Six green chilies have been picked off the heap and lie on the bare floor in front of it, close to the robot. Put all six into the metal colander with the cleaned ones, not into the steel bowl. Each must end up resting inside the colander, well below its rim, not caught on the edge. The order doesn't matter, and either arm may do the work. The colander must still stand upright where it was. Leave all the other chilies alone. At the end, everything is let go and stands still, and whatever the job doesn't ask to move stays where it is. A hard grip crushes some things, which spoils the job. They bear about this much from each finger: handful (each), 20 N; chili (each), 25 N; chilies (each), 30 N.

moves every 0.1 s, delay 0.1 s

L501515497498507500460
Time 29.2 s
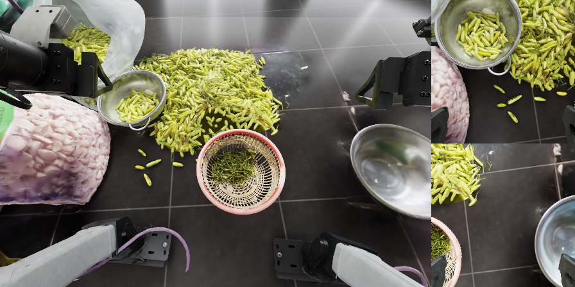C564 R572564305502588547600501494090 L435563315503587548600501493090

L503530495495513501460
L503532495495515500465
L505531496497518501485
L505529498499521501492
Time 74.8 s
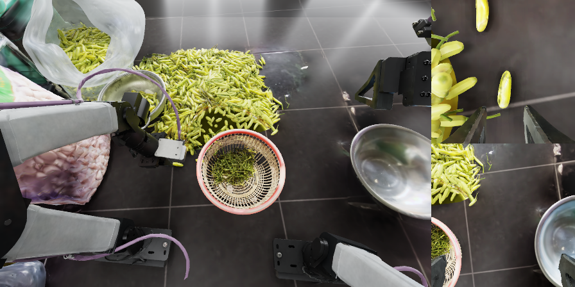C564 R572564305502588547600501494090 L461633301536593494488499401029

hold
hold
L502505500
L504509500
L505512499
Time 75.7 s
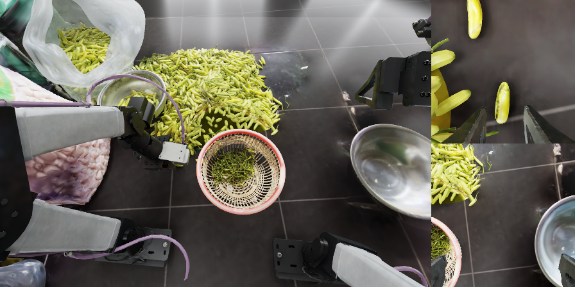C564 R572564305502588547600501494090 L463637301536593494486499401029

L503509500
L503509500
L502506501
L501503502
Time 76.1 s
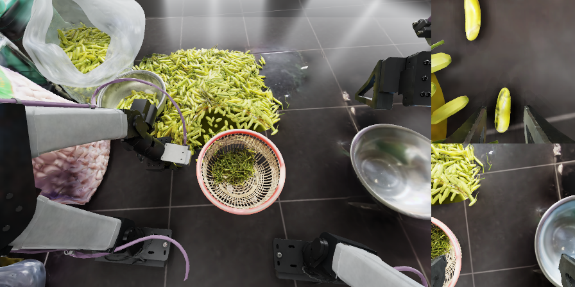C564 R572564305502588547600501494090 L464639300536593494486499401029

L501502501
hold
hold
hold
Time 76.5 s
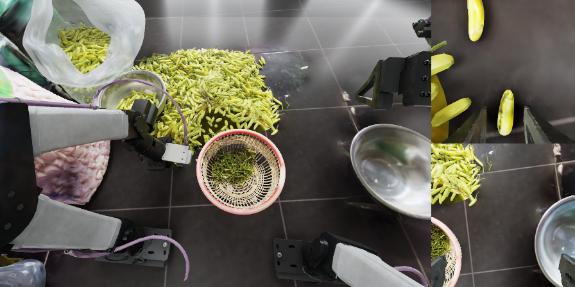C564 R572564305502588547600501494090 L464640301536593495487499401029

hold
hold
hold
L500500500500500500480
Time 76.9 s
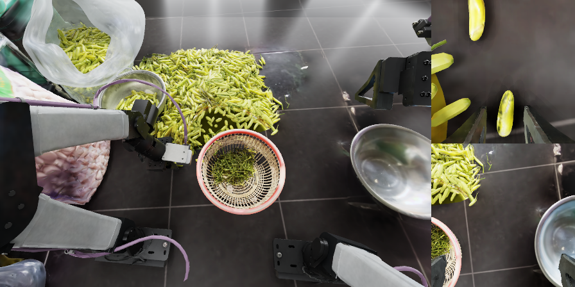C564 R572564305502588547600501494090 L464640301536593495489499401029

L500500500500500500480
L500500500500500500489
hold
hold
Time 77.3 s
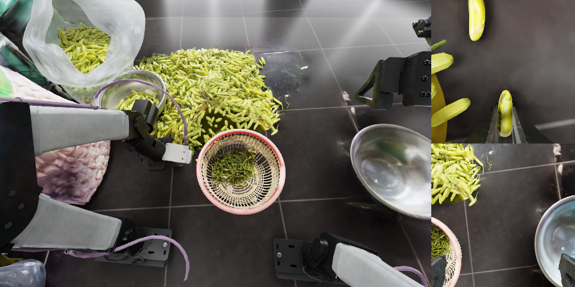C564 R572564305502588547600501494090 L464640301536593495489499401010

hold
L494493500500497500500
L489487501500494500500
L477470503500487500500
L466455507501480500500
L473460507502484500500
L485473505501491500500
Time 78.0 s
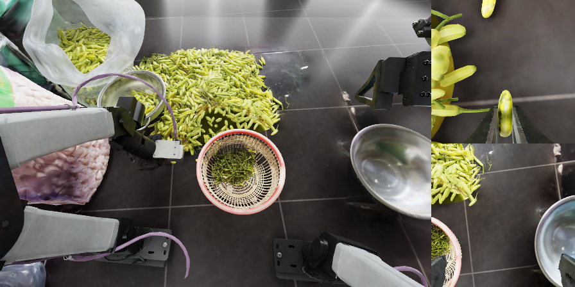C564 R572564305502588547600501494090 L456631303537593502505501400010

L496489498499497500500
L498494497
L499493500
L499494501
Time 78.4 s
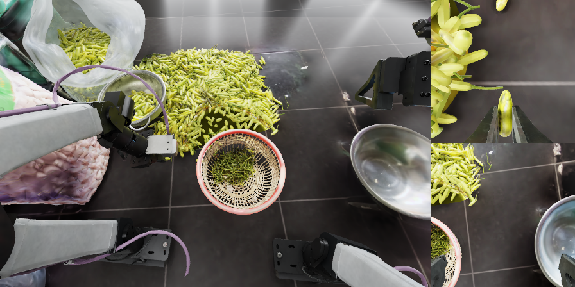C564 R572564305502588547600501494090 L455630302537593501506499400010

L499494502
L499494504
L499495505
L499496504
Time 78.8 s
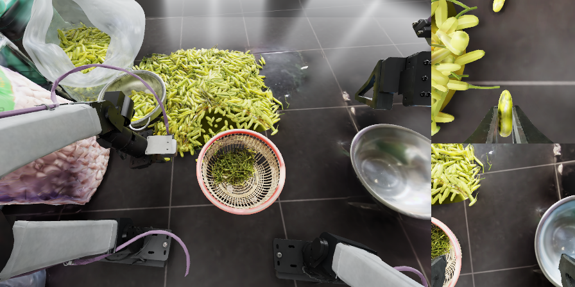C564 R572564305502588547600501494090 L455629302537593501507499400010

L499499502
hold
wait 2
L485484507500492500500
L472468513500484500500
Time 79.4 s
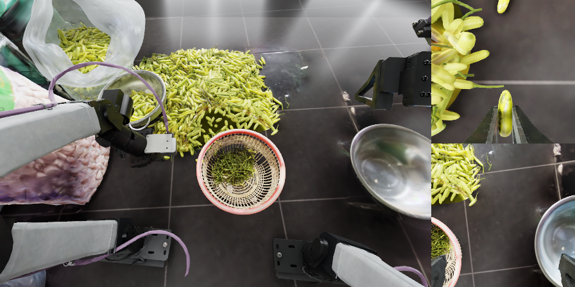C564 R572564305502588547600501494090 L454628302537593502508499400010

L462456522500478500500
L462454523500476500500
L465462523496476499500
L467469524495475499500
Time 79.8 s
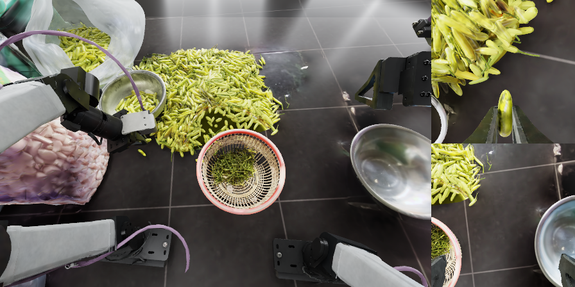C564 R572564305502588547600501494090 L440612313534593517533506406010

L471480527494477498500
L475489528493478498500
L480496525493481498500
L481501529494481499500
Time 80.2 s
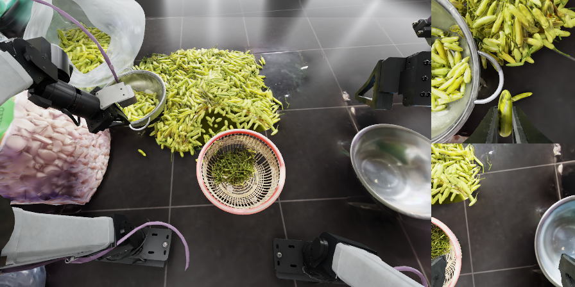C564 R572564305502588547600501494090 L432604324531592523553503415010

L480504533496480499500
L480507533496481500500
L481513536497480500500
L481517540498479501500
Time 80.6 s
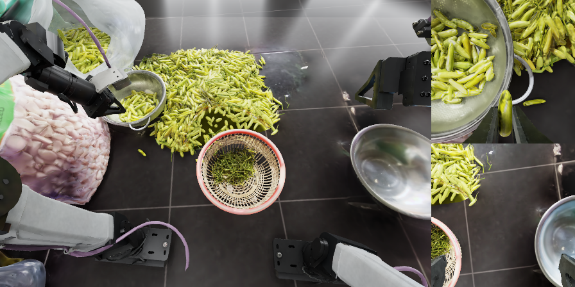C564 R572564305502588547600501494090 L427603333529592525568498426010

L483519540499480502500
L485524543500480502500
L487527544501480502500
L489528544501481503500
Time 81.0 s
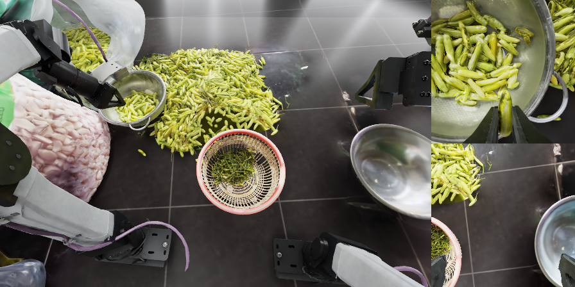C564 R572564305502588547600501494090 L423609343525593528581496442010

L492532544502481503500
L493533544502481503500
L493533542503482503500
L493525534503486504500
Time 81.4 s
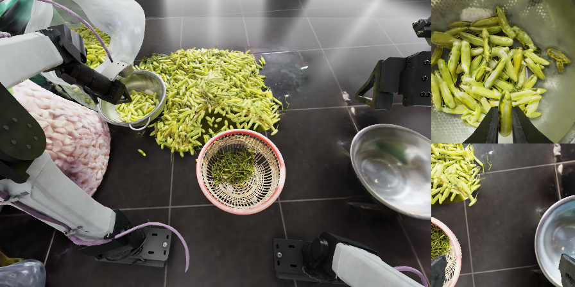C564 R572564305502588547600501494090 L422618353520593530590495457010

L493523530503487504500
L494520527503489504500
L495521526503490504500
L497522523502492504500
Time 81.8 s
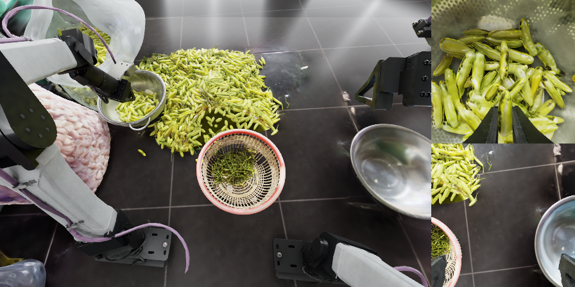C564 R572564305502588547600501494090 L421623358516593533594496467010

L497520520502493504500
L497517519502494504500
L497515518503495504500
L497515518503495504500
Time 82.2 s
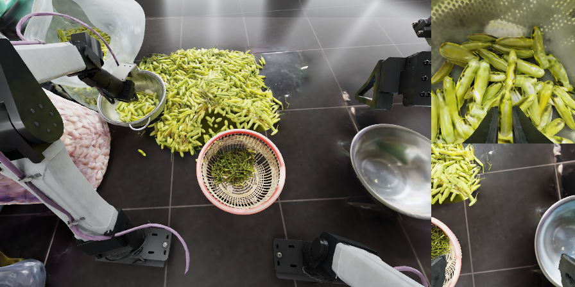C564 R572564305502588547600501494090 L421626361513593533596496473010

L497515517502496504500
L498516516502496503500
L498514513502497503500
L498511511502498504500
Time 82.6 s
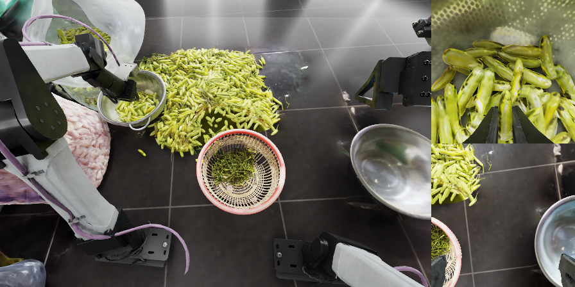C564 R572564305502588547600501494090 L421628363512593534597496477010

L498510510502499504500
L499510509501500504500
L499510508501500504500
L499510508501500504500
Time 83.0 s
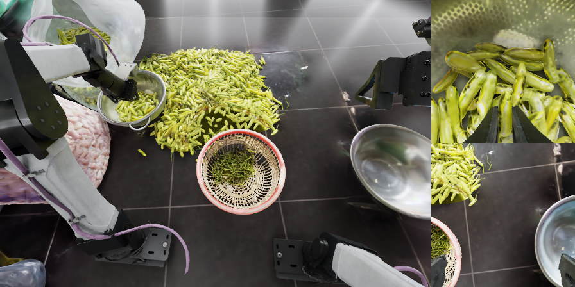C564 R572564305502588547600501494090 L420629363511593535597497478010

L499509507501500503500
L498505505
L498501503
L499499502
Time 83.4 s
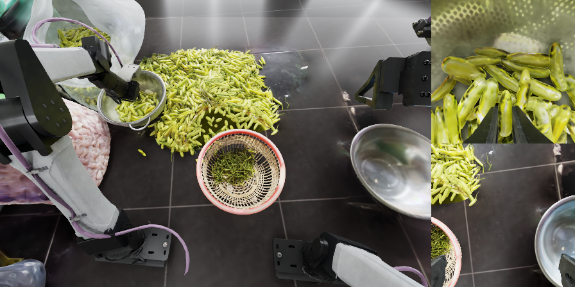C564 R572564305502588547600501494090 L420631365509593536597500477010

hold
hold
hold
hold
L501500500500500499522
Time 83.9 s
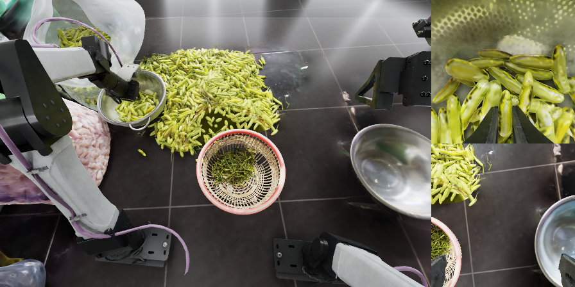C564 R572564305502588547600501494090 L420631365508593536597500478010

L501500500500500499522
L501500500500500500512
hold
hold
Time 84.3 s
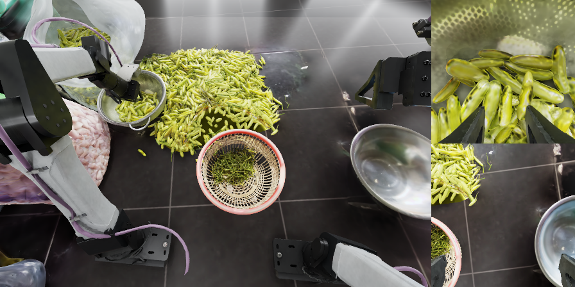C564 R572564305502588547600501494090 L420631365508593536598500478031

hold
L508482486504493499500
L516463473507486498500
L523448458511480498500
L523434458516477499500
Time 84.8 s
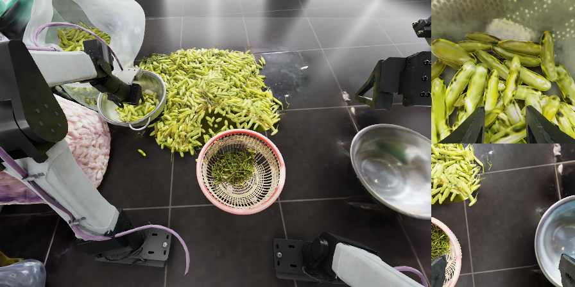C564 R572564305502588547600501494090 L425627357507593537599498486031

L517441464518477500500
L512458466516478501500
L509474466512479501500
L504486475508484501500
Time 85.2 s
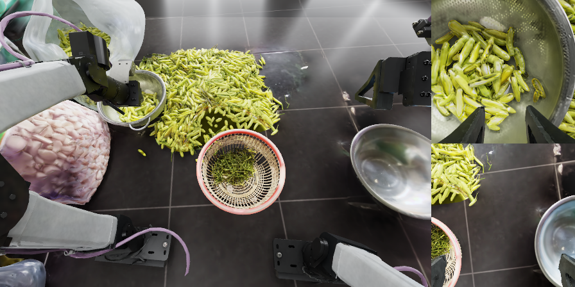C564 R572564305502588547600501494090 L433611345498585552600499504031

L503487474509484501500
L502487470510483502500
L506488461511482503500
L506491458513481504500
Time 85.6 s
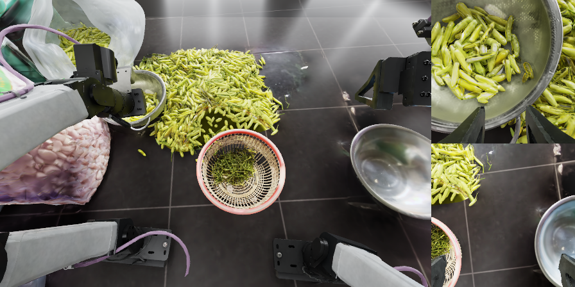C564 R572564305502588547600501494090 L437608334492582557599499516031

L502497459514479505500
L497503461513479505500
L492512465512478505500
L488517468513477506500
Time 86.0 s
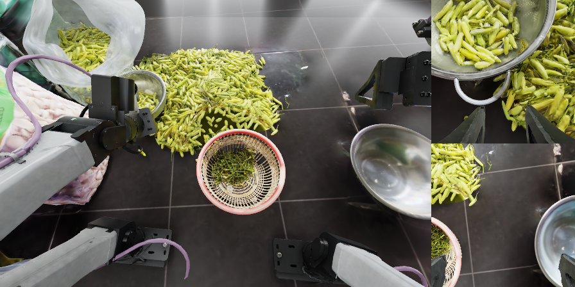C564 R572564305502588547600501494090 L442610321481575563596500529031

L487520470513477506500
L483525475512477506500
L480526482513476505500
L478530485513476505500
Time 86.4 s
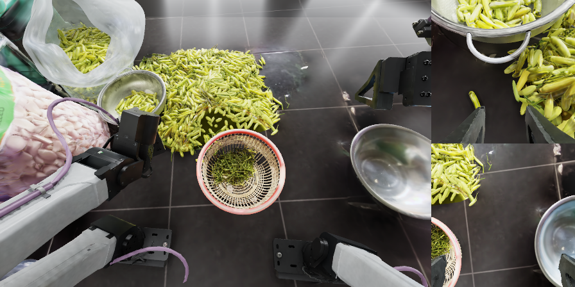C564 R572564305502588547600501494090 L441620312466570563589502545031

L481521490511481504500
L481519494510482504500
L481517499511483503500
L481522497509484503500
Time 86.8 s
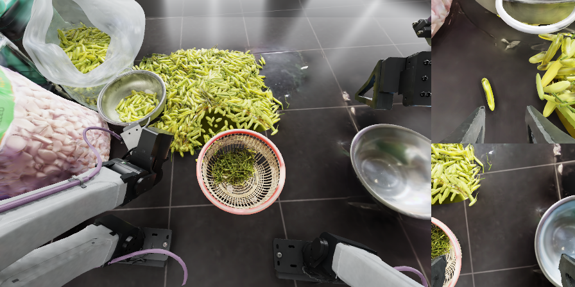C564 R572564305502588547600501494090 L437629310455566560581503558031

L484516495507488503500
L484508501508491502500
L485504506508493502500
L484506504505494503500
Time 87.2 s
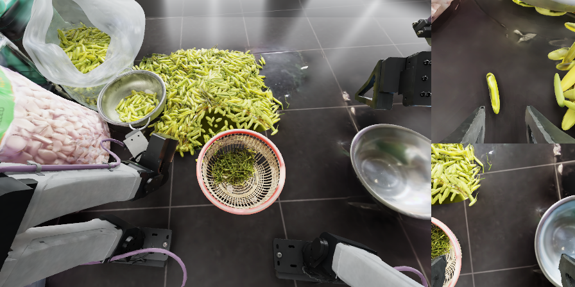C564 R572564305502588547600501494090 L435635310450564559577501564031

L483506501503495504500
L485502499502496504500
L486502499502498504500
L486502498500498504500
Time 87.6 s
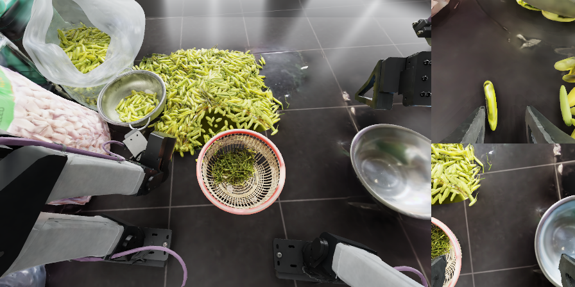C564 R572564305502588547600501494090 L433637312449563559574498567031

L485505498499499505500
L486505498499499504500
L489505498499500504500
L491503496499500503500
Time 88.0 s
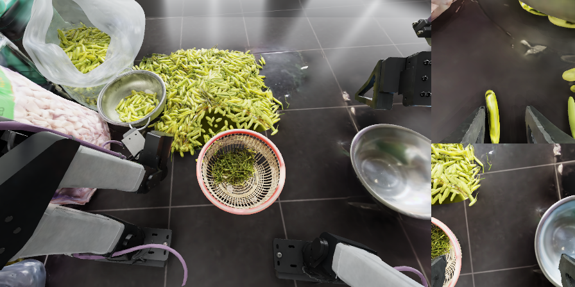C564 R572564305502588547600501494090 L431639314447562558573498568031

L492501494499500503500
L492501493498500503500
L492501492498500503500
L492502491497499503500
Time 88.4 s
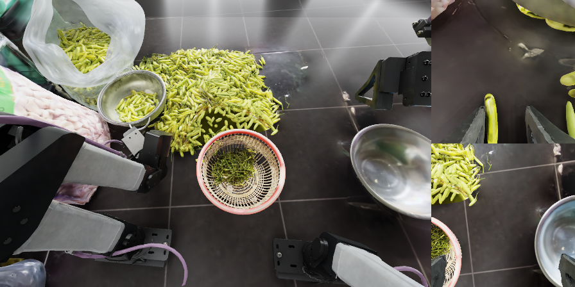C564 R572564305502588547600501494090 L431639314447561559574498567031

L493501492498499503500
L496500496
L496500496
L497500497
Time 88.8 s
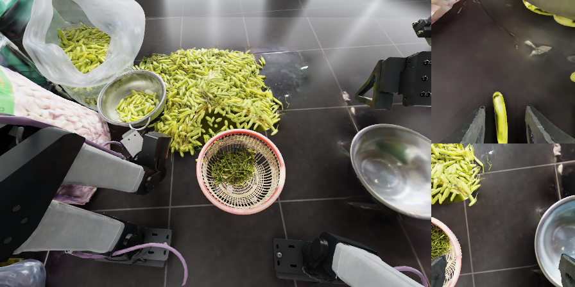C564 R572564305502588547600501494090 L430639313447561558574500567031

L497500497
L498499498
hold
hold
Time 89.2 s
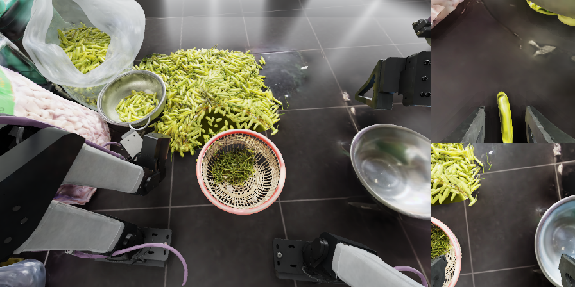C564 R572564305502588547600501494090 L429639312446561558574501568031

hold
hold
hold
hold
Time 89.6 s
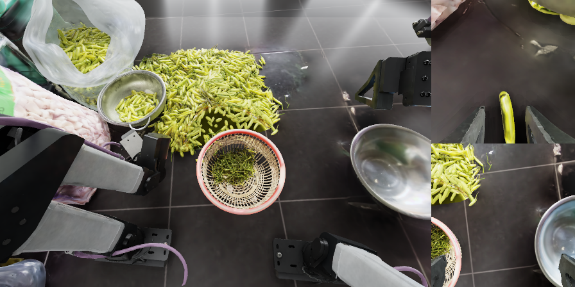C564 R572564305502588547600501494090 L429639312445561557573502568031

hold
L501500501500500500475
L501500501500500500475
L501500501500500499489
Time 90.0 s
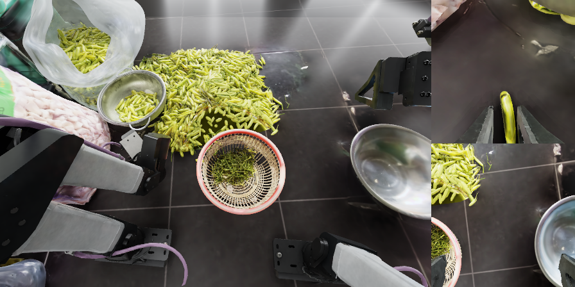C564 R572564305502588547600501494090 L429639312445561557573502568007

L501500502
hold
L501500502
L497493502500499498500
L494486502499498497500
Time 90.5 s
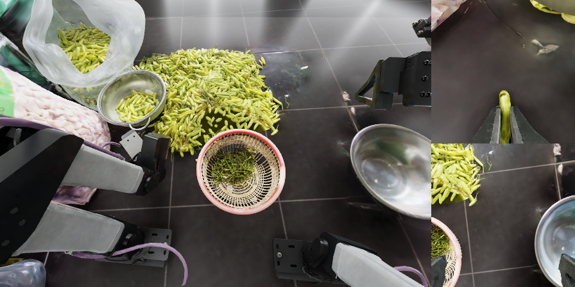C564 R572564305502588547600501494090 L429639312445561557573502568007

L485468504497495495500
L480456506494493492500
L485468503492496494500
L495491495490500497500
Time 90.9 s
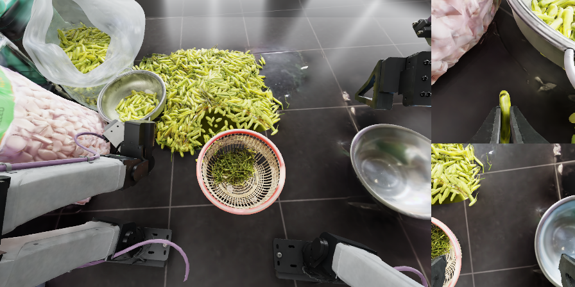C564 R572564305502588547600501494090 L421623317443561555565492576007

L504515486486504499500
L504518487488504499500
L505512494493503499500
L504508497496503499500
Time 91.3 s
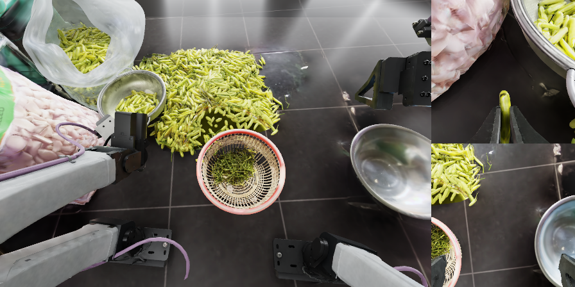C564 R572564305502588547600501494090 L422625314444566550565499576007

L504506499497503499500
L502503500
L502502500
hold
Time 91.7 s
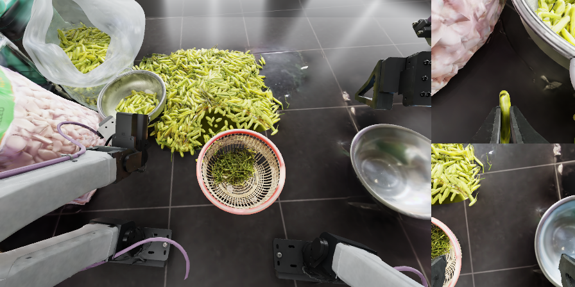C564 R572564305502588547600501494090 L422626313446568549567500574007

hold
hold
hold
hold
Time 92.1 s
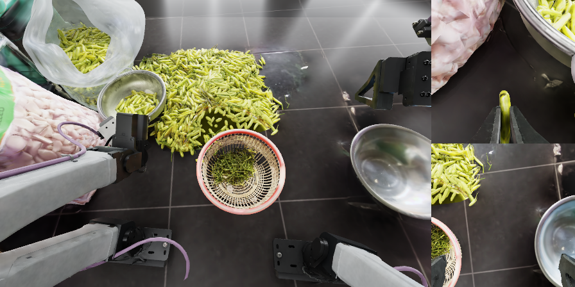C564 R572564305502588547600501494090 L422627313446568549567501574007

hold
L489479508498495497500
L479459515496491494500
L473443531494487491500
L475440540493487489500
L485465536489489488500
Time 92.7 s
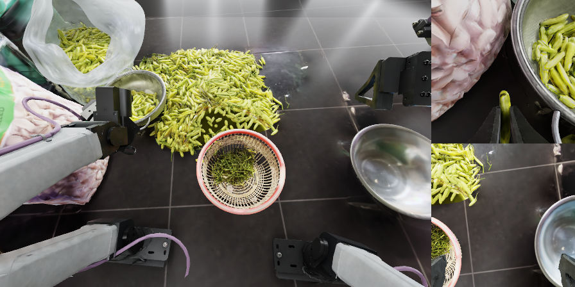C564 R572564305502588547600501494090 L415610325445571543559496581007

L492492528486489488500
L497505524486489488500
L498504514490491490500
L499505518494490492500
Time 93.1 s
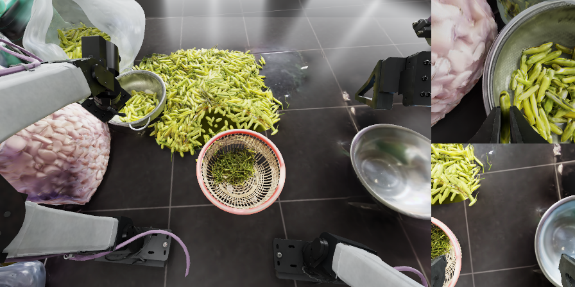C564 R572564305502588547600501494090 L413609337449581529552501586007

L501508522496489493500
L502514532496487493500
L502512525497489494500
L505514522498489495500
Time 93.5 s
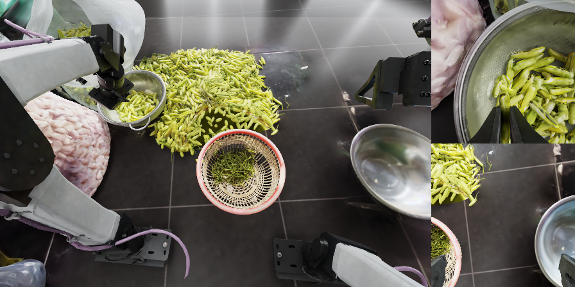C564 R572564305502588547600501494090 L413613347452585521544503590007

L507516521499488495500
L507520527499488495500
L508519522499490496500
L508517516499491497500
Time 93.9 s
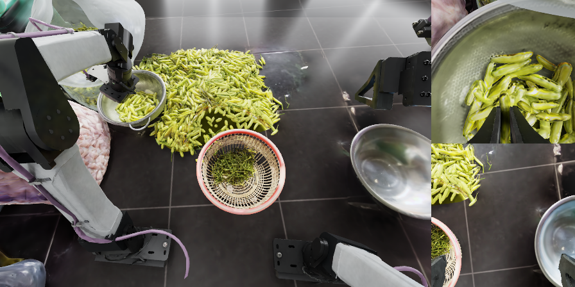C564 R572564305502588547600501494090 L414620355453587516535502593007

L508513512500491498500
L507511512500492499500
L506511510500493499500
L504509508499493499500
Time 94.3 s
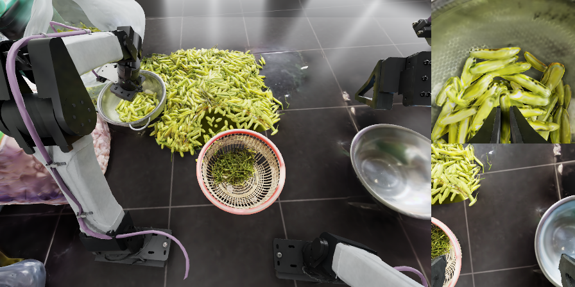C564 R572564305502588547600501494090 L416625360454588514530501595007

L503507506499494500500
L503505505500495500500
L504505503499495500500
L503504504499496500500
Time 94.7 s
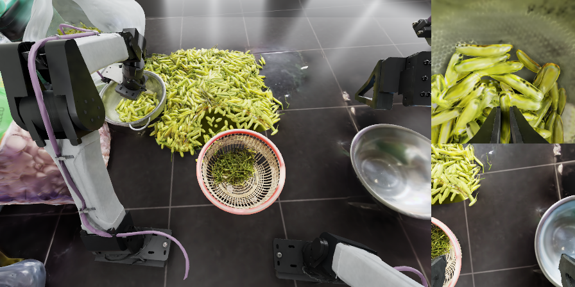C564 R572564305502588547600501494090 L416628362454588512527501596007

L503505505499496500500
L502504502499496500500
L502502500499497500500
hold
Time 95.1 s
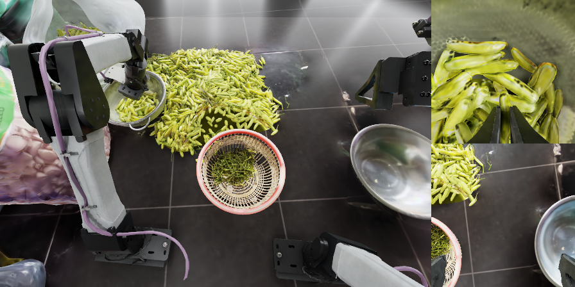C564 R572564305502588547600501494090 L417629363454588511525501597007

L501499499
L501498499
hold
hold
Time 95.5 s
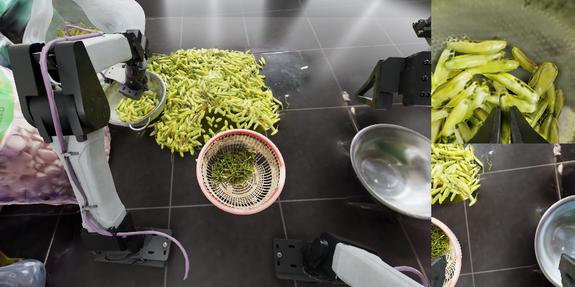C564 R572564305502588547600501494090 L417629363454588511524501597007

hold
hold
hold
hold
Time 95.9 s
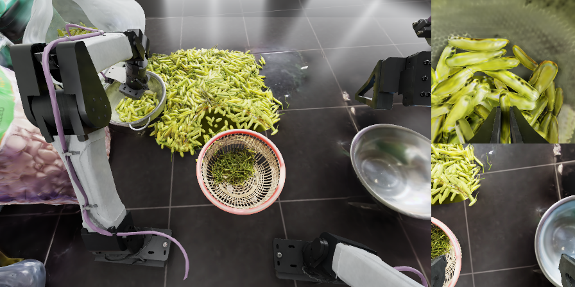C564 R572564305502588547600501494090 L417629363454588509523502597007

hold
hold
hold
L499499501500500501517
L499499501500500501517
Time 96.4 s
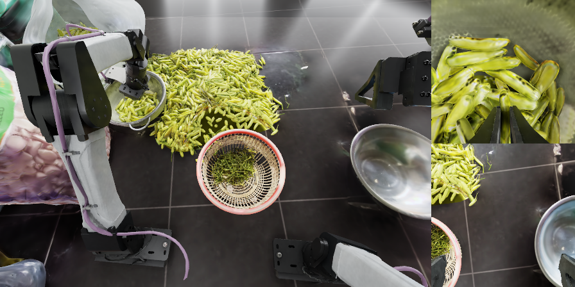C564 R572564305502588547600501494090 L417629363454588509523502597014

L499500501500500501510
hold
hold
hold
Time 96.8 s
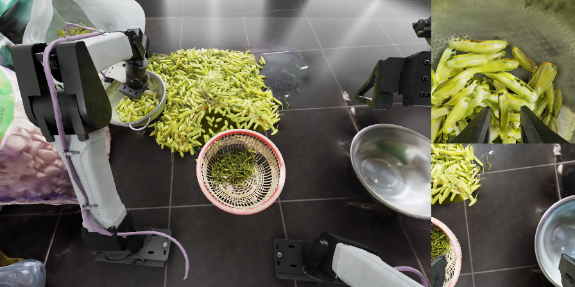C564 R572564305502588547600501494090 L417629363453588510523502597023

L517486492499499493500
L533472486499498486500
L548460477500497480500
L556451471502496475500
L552449467503496475500
